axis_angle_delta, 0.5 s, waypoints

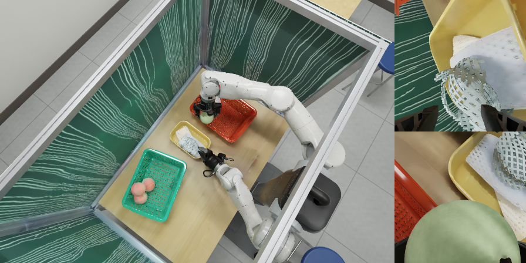R 520 -118 200, -21 27 -94, 72 69 4, 74. L 446 49 117, 88 -14 -44, -37 38 -85, 35. Camera 346 213 1296, 15 -20 -97, -80 -60 1

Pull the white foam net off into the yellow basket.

right position: -0.8 6.4 -0.2; rotation: 0.11 0.10 -0.99 17.4; gripper: 3.3
left position: -3.9 3.6 4.9; rotation: -0.98 -0.21 0.07 4.9; gripper: 3.5
